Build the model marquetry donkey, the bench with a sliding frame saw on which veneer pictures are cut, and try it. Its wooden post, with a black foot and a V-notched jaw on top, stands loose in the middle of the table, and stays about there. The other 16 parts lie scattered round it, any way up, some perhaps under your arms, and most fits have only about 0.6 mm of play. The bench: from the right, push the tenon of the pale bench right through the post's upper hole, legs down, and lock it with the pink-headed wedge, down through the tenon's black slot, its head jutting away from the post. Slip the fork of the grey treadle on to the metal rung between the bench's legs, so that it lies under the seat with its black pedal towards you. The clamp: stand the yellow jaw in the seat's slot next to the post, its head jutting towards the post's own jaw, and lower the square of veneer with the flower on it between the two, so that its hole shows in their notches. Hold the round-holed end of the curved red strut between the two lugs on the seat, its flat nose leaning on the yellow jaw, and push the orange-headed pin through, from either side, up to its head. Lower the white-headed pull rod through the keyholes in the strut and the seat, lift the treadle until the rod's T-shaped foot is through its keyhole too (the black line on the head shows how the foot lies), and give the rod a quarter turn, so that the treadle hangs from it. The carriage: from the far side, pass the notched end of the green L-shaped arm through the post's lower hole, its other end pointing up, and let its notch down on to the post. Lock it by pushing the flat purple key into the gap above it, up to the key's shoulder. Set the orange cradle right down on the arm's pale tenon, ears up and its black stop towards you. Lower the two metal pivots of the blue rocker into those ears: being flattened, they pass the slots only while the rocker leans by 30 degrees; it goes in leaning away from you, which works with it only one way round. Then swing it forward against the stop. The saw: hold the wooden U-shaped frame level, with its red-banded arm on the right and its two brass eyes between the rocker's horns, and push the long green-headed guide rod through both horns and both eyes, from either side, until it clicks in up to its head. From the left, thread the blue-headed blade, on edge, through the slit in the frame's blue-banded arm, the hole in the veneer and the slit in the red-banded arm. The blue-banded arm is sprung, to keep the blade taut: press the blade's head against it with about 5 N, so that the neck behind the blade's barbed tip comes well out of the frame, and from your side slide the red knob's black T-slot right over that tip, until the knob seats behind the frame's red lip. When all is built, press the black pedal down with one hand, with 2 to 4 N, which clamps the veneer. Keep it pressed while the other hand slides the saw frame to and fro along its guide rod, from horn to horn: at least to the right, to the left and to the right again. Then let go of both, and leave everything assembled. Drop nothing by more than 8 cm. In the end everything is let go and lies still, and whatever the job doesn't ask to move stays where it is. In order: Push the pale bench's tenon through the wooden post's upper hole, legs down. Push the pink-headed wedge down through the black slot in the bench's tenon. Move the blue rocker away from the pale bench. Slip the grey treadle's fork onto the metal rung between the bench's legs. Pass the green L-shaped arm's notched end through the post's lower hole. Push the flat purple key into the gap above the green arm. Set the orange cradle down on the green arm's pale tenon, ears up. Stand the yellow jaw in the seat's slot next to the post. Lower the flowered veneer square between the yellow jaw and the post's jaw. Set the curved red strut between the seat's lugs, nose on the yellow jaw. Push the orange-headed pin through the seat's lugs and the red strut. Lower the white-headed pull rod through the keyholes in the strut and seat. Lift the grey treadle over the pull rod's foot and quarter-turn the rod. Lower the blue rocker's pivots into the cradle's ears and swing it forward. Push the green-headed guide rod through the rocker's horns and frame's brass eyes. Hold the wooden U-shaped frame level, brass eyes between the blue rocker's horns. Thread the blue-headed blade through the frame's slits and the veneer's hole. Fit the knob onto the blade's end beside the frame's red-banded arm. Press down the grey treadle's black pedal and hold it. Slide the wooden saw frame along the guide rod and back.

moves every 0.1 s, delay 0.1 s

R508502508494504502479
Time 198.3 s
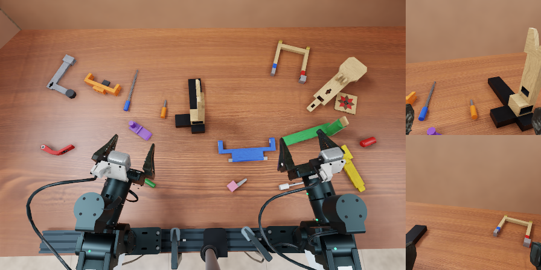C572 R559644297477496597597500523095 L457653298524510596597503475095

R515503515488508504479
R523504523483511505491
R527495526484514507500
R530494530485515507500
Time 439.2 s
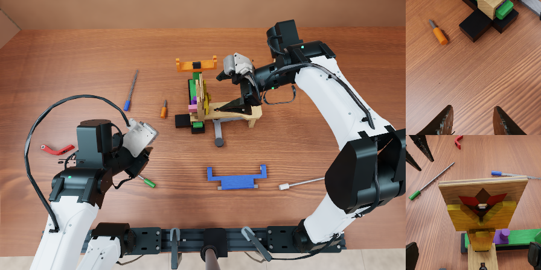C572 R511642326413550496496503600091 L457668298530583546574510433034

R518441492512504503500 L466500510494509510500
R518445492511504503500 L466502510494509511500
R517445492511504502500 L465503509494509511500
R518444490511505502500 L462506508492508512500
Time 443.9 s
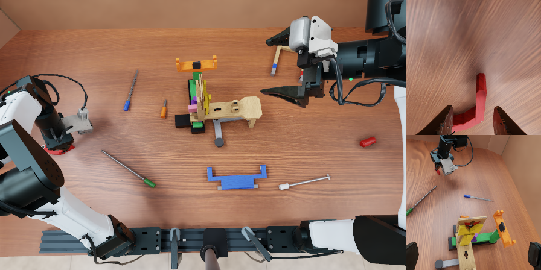C572 R528599315413545521513479597091 L389693304478596483549495413034

L503513492
L504513492
L503514493
L503515492
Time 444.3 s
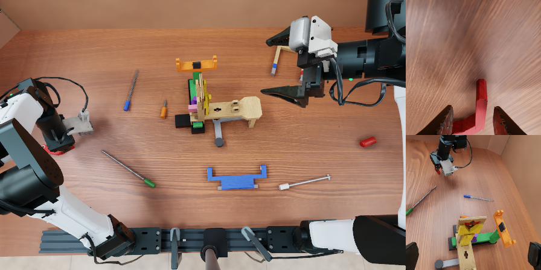C572 R528599315413545521513479597091 L388696304478596483549495413034

L504512492
L504509492
L504507494
L504507494
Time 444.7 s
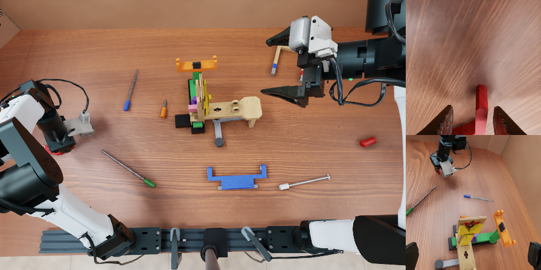C572 R528599315413545521513479597091 L388697303479596482549495413034

L504507494
L504507494
L504506495
L502503497
L501501499
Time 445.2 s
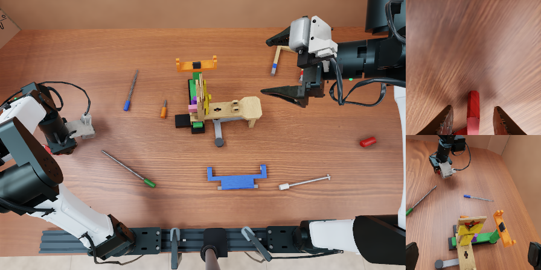C572 R528599315413545521513479597091 L389699302479596481549493413034

hold
hold
L500500500501501500466
L500500500501501500466
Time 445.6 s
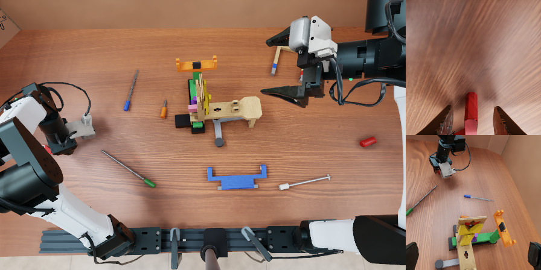C572 R528599315413545521513479597091 L389699302479596481549494413011

L501499499500501500489
L501499499500500500493
L501499499500500500493
L501499499500500500493
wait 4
R494502501501498499460 L501487499
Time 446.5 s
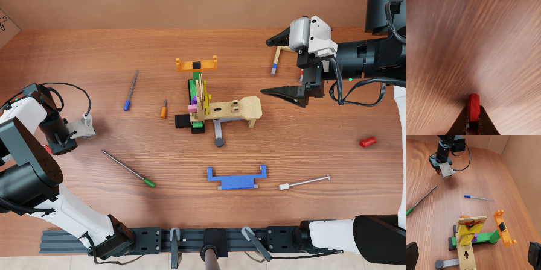C572 R528599315413545521513480597091 L389699302479596482548494413008

R487504502503495498460 L500474500
R481507504504493497470 L507463505504497497493
R477509504505492497488 L511454516511494496493
R482507504505494497495 L508457523514493498493
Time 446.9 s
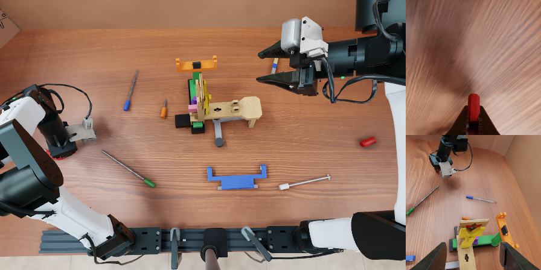C572 R524601316412545516507478597040 L393694297484596476548486414008

R486507503503497497500 L517461525516489494493
R487509503502499498500 L526465524516486489493
R490508502 L524471523514488490493
R494505499 L527469526516487489493
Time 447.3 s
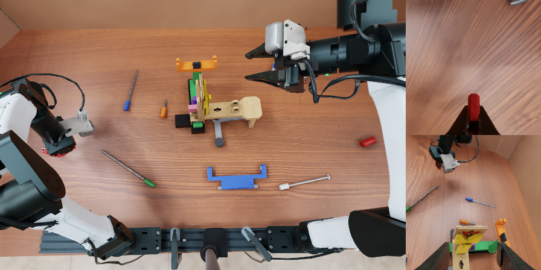C572 R520604318412546514503476597040 L399686299494598483556489418008

R497499498 L532466525515486486493
R497497498 L527468523514488488493
R497497497 L529466527515486489493
R497497497 L533464526516484488493
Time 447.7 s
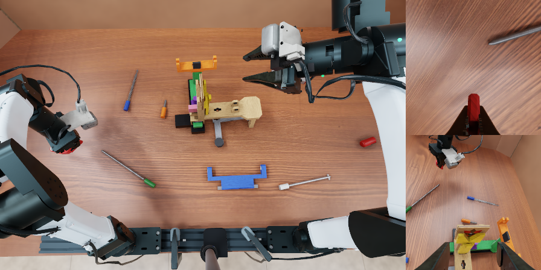C572 R519605318413546514504477597040 L407681301507599490564488424008

R498497497 L529467524514487489493
R499496497 L531465525515485489493
R500496497 L535465525514483487493
R500496498 L530468522513485489493
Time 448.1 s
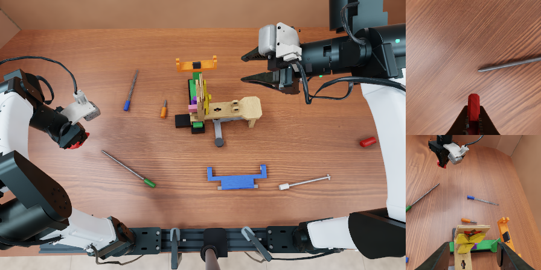C572 R519605318413547515504476597040 L416674306517599502572489432008

R500498499 L532468522513484488493
L536468521513482487493
L531473518511485488493
L533471519512484487493
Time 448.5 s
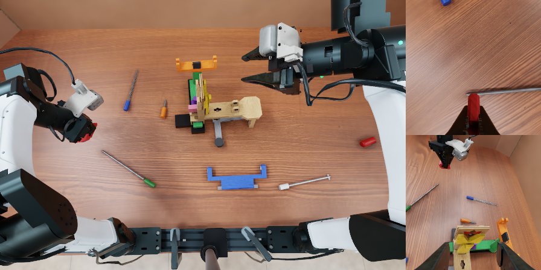C572 R519604317413547515504476597040 L424667310524596515580489441008

L536470520513482486493
L531474516510486487493
L534470515510485485493
L536469517512484483493
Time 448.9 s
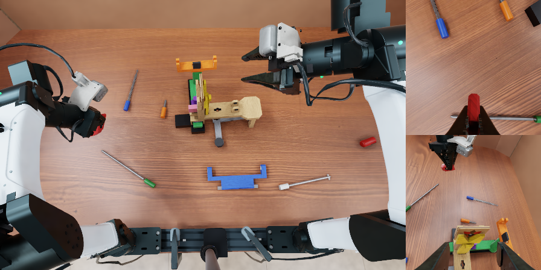C572 R519604317413547515504476597040 L432662314529591529587488452008

L531473513509487485493
L534469510509487483493
L536468512511487481493
L532472509508490484493
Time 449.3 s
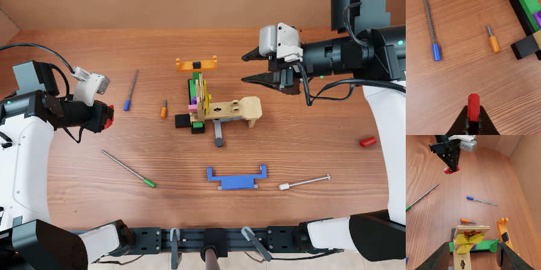C572 R519604317413547515504476597040 L441656318534584543591483461008

L534469506508490481493
L537468507509490480493
L534471505507492482493
L536469503506492480493
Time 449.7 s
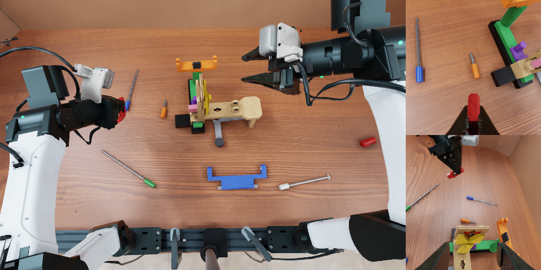C572 R519604317413547515504476597040 L450649320540574554591474467008

L538468504506492479493
L536470502505493480493
L538469501505494479493
L539468502506494479493
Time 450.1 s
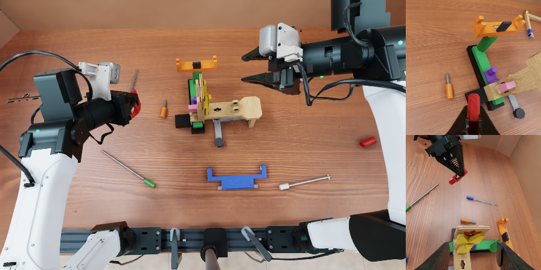C572 R519604317413547515504476597040 L460642323547562563588463471008

L539470501505494480493
L537469502504492481493
L535470505505490482493
L532471507505490483493
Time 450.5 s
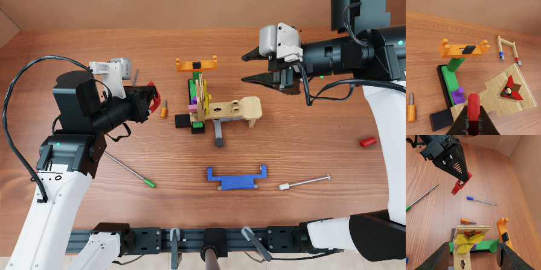C572 R519604317413547515504476597040 L474634324554546570582452469008

L530471507505488482493
L530469508505487482493
L524471507505487484493
L523469506505486482493
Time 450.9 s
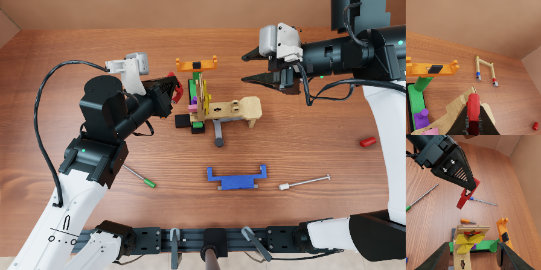C572 R519604317413547515504476597040 L487626326555532577576442470008

L523468505506486481493
L518474504504488484493
L517476502503487482493
L518476502503487480493
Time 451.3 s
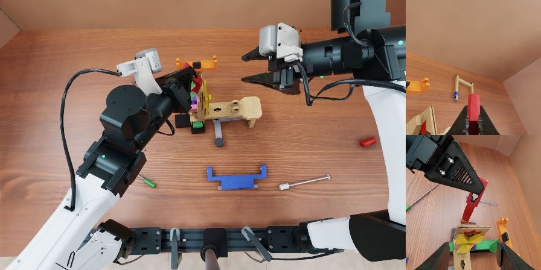C572 R519604317413547515504476597040 L495617326552516584568433471008

L515481501502490483493
L510486501500490484493
L509486499501491484493
L512484497501492484493
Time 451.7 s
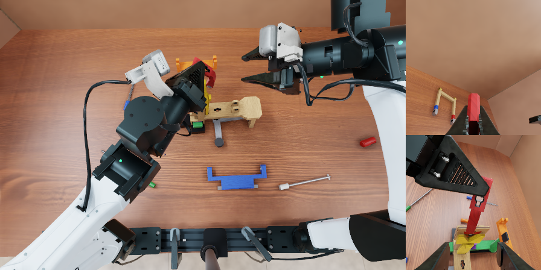C572 R519604317413547515504476597040 L501610325547504588559424472008

L509488498500494487493
L507490498500494488493
L505489498500495489493
L506490497500496490493
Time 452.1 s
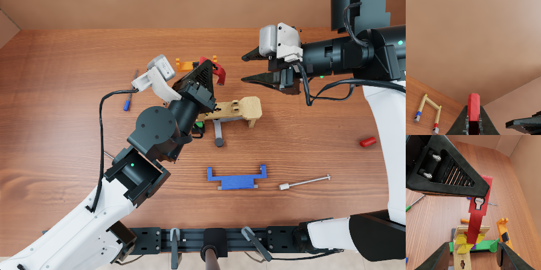C572 R519604317413547515504476597040 L504607323543498590552418474008

L506491498500497490493
L507491497501498490493
L507492497500498491493
L507494498500498493493
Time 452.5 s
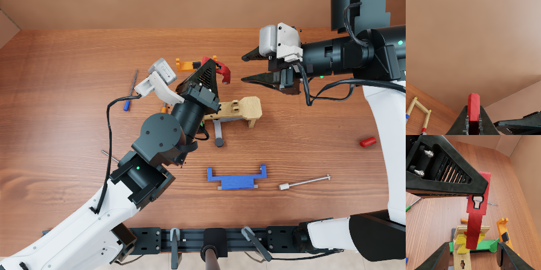C572 R519604317413547515504476597040 L505605322540494591546415474008

L505495500500499495493
L504495501500499496493
L504495500500500496493
L504495500500500497493
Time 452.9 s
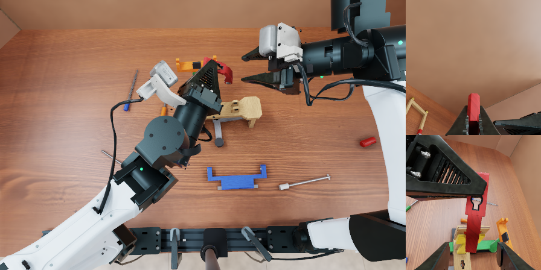C572 R519604317413547515504476597040 L505605322538493592545414475008

L505495500500501497493
L504495500
L502494500
L501492500
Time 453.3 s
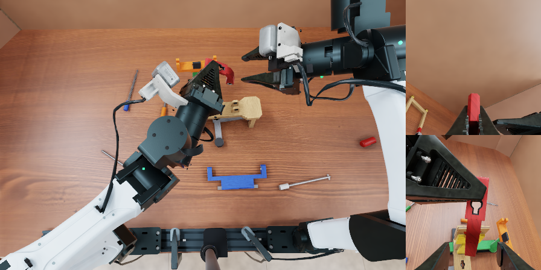C572 R519604317413547515504476597040 L506606322539494592544413476008

L501492500
L501493500
L501493500
L500494500
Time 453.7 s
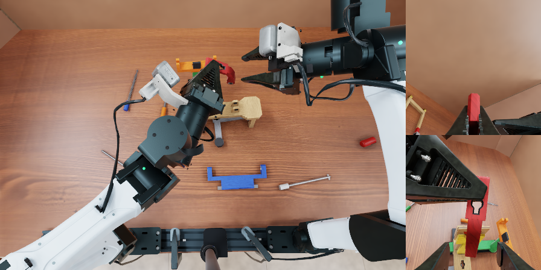C572 R519604317413547515504476597040 L506605322539493592543413475008

L500496499
L500499500
hold
hold
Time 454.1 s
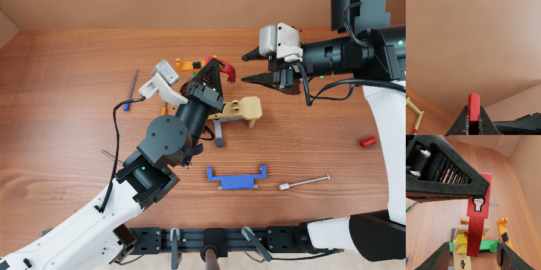C572 R519604317413547515504476597040 L506604322539492592542413475008

R498507502498506502500
R496513505495510504500
R497512500491510504500
R496509499491508502500
R495507500494506500500
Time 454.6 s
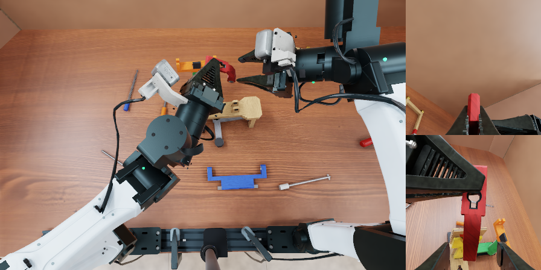C572 R517608319412543520511477597040 L506604322539492592542413475008

R494507501496504499500
R495507502497503499500
R496506502498503499500
R496506502498503499500
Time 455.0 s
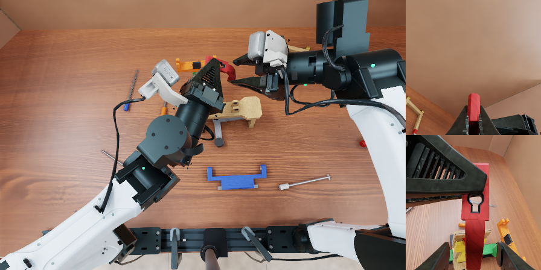C572 R515610319412543520512479597040 L506604322539492592542413475008

R496506502498503499500
R497504502499503499500
R499503501499503499500
R501501501499503499500
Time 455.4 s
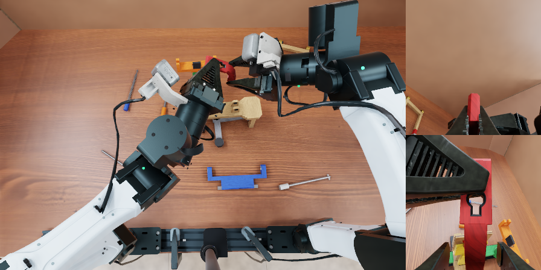C572 R513612320412543520513480597040 L506604322539492592542413475008

hold
R501498501
R501498500
R501498500
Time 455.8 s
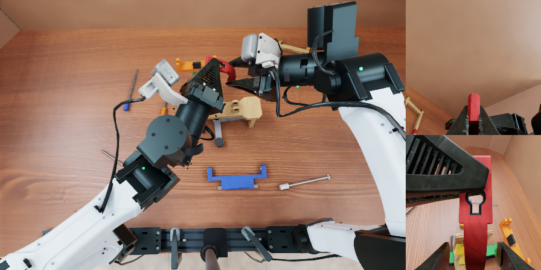C572 R513612320412544521513481597040 L506604322539492592542413475008

R501498500
hold
hold
hold
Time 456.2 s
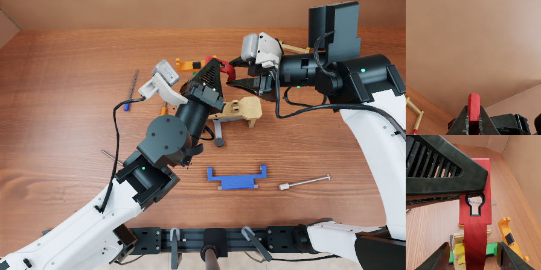C572 R513612320413544522515480597040 L506604322539492592542413475008

R500500500500500500466
R500500500500499500466
R500500500500499500486
R500500500500499500493
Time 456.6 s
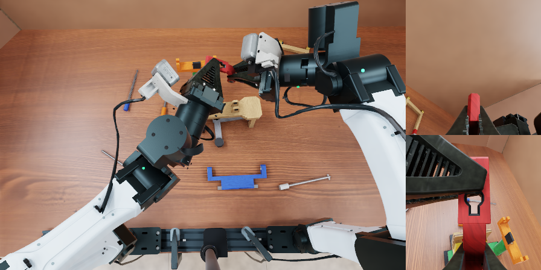C572 R513612320413544522515480597013 L506604322539492592542413475008

R500500500500499500493
R500500500500499500493
hold
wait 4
L500500500500500500515
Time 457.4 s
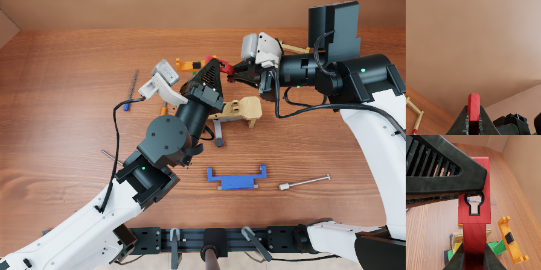C572 R513612320413544522515480597013 L506604322539492592542413475008

L500500499500500500515
L500500500500500500511
R499498502
R500499502
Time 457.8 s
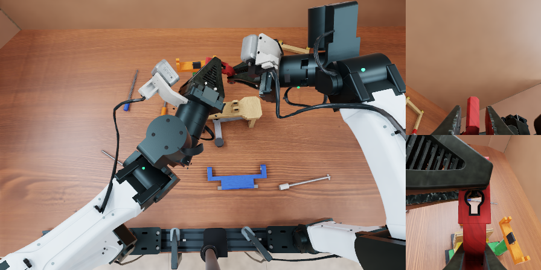C572 R513612319413545521513481597013 L506604322539492592542413475021

R500498502
R500498501
R500498501
L494500489
L488501479
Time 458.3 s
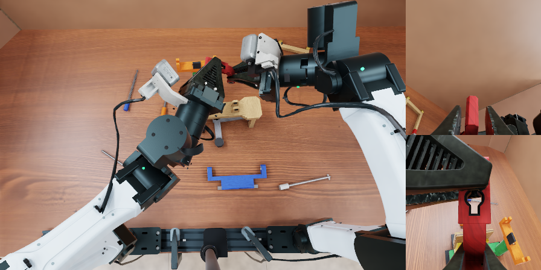C572 R513612319413545521513481597013 L506604322539492592542413475021

R503497507503503499490 L480513475499500505500
R506496514505504499490 L476529478498499511500
R507497514505505498490 L482533487497499512500
R510501517504507497490 L485541496496499515500
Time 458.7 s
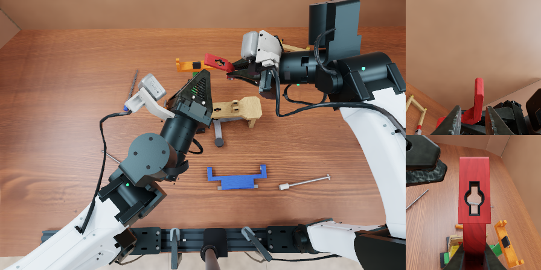C572 R513610321412542523514476596013 L500606314539494592546415474021

R512503520504508496490 L485546503495499517500
R514504522504508495490 L484550505495500519500
R516515523503509493490 L486550505495501520500
R518525523503509491490 L487550504495502520500
